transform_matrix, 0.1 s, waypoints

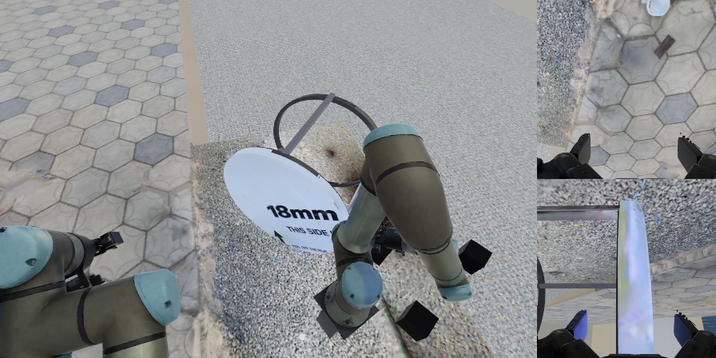R 168 -450 375, 80 38 -47, -42 91 2, 88. L 372 318 727, 48 2 -88, 0 100 2, 88. Camera -69 118 1321, 53 -34 -77, -54 -84 0
right matrix: -0.431 -0.422 0.798 0.168 -0.181 0.906 0.382 -0.450 -0.884 0.020 -0.467 0.375; gripper: 0.088
left matrix: -0.879 -0.004 0.477 0.372 0.005 1.000 0.018 0.318 -0.477 0.019 -0.879 0.727; gripper: 0.088

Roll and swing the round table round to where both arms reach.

right matrix: -0.429 -0.421 0.799 0.169 -0.181 0.907 0.381 -0.449 -0.885 0.019 -0.465 0.373
